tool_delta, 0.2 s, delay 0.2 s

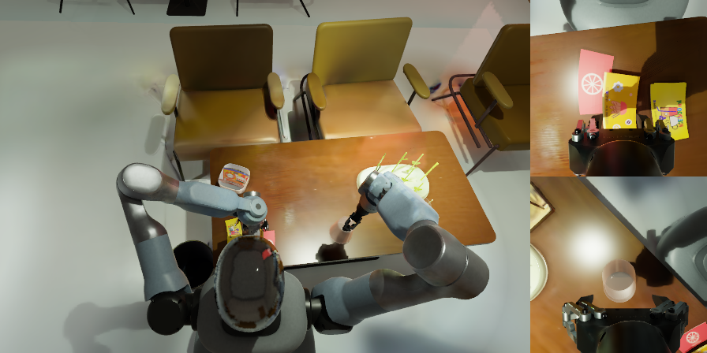R 346 1076 427, -8 100 6, -64 0 -77, 99. L -10 1200 429, 4 99 13, -100 4 -2, 57. Camera 1231, 2 87 50, 100 -2 0

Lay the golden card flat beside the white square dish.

R500500500500500500501 L433488500499499504489
